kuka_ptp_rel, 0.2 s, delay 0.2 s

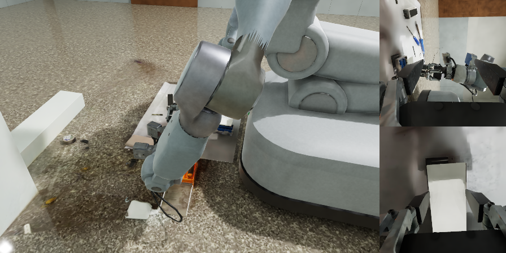R joints -33 45 -68 108 104 -1 56, 197 -106 50, 16 11 -98, 1 -99 -11, 56. L joints 44 -44 49 -61 -98 24 71, 278 80 180, 13 -99 0, 0 0 100, 79. Camera 30 832 664, 22 -79 -57, -96 -27 0

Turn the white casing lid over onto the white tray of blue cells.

R: PTP_REL {A1 -0.08, A2 1.62, A3 -0.17, A4 -1.26, A5 -0.08, A6 0.01, A7 1.71}
R: GRIP(44.0)
L: PTP_REL {A1 -0.11, A2 0.01, A3 0.24, A4 0.00, A5 -0.09, A6 -0.05, A7 0.01}
L: GRIP(79.7)
